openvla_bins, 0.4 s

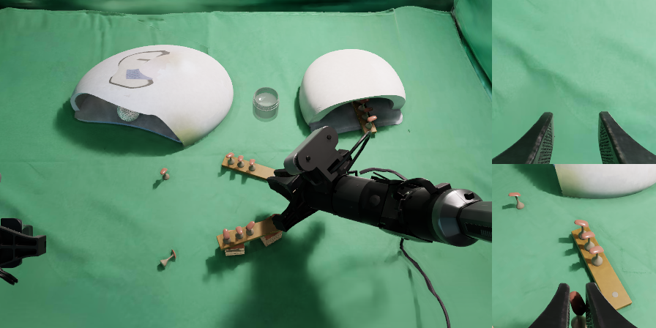R 50 25 689, -65 -13 75, 65 -61 46, 10. L -296 88 560, 0 0 100, 100 0 0, 30. Camera 681, 0 -50 -86

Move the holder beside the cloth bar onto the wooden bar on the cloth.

125 114 145 154 84 104 15 128 128 128 128 128 128 76
